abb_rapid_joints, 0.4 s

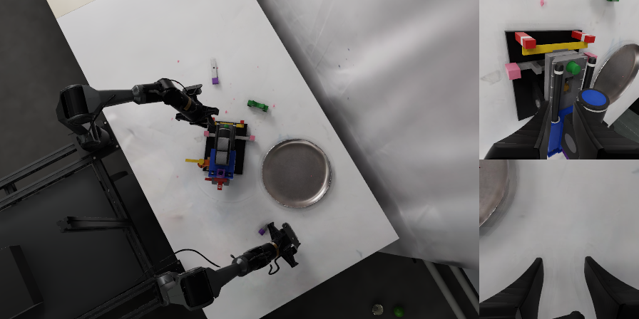R joints -9 113 -54 -3 -3 -10, 450 -367 49, 65 -10 -75, 2 -99 15, 42. L joints -12 99 -68 -35 43 -47, 379 125 150, 32 -44 -84, 74 -43 51, 22. Camera 310 -223 1442, 8 14 -99, 88 -48 0
T_ROB_R: MoveAbsJ [-8.7,112.5,-54.0,-3.3,-2.9,-10.3], vmax, fine, tool0;
T_ROB_R: g_MoveTo 42.2;
T_ROB_L: MoveAbsJ [-11.7,99.3,-67.6,-35.1,43.2,-47.2], vmax, fine, tool0;
T_ROB_L: g_MoveTo 22.0;

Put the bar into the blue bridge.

T_ROB_R: MoveAbsJ [-21.4,108.6,-24.9,-35.3,-46.3,-1.2], vmax, fine, tool0;
T_ROB_R: g_MoveTo 42.0;
T_ROB_L: MoveAbsJ [-5.2,95.9,-70.8,-10.9,44.8,-67.7], vmax, fine, tool0;
T_ROB_L: g_MoveTo 46.3;
